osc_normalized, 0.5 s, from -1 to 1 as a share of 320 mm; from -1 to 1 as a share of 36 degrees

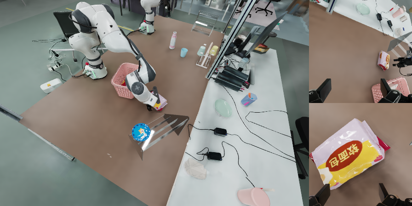R 610 -646 77, 4 42 -91, 66 -69 -30, 88. L 431 9 458, 47 -50 -73, 1 -82 57, 88. Camera 838 -1155 884, -20 54 -82, 89 44 8

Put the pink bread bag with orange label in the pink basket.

[-0.004, -0.006, -0.093, -0.212, -0.207, 0.486, -0.99, 0.000, 0.000, 0.000, 0.000, 0.000, 0.000, -0.99]
